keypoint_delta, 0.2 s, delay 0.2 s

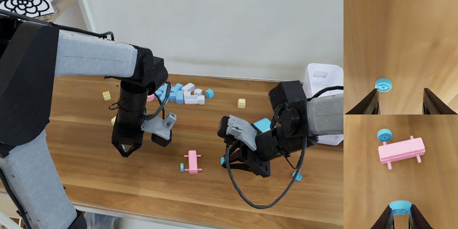R 99 517 332, -68 72 15, 23 1 97, 17. L -143 512 384, -26 97 -5, -2 -6 -100, 43. Camera 554, -4 73 69, 100 6 0

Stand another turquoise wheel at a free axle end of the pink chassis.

R492520506467458482455458474 L502511513458488506458483515
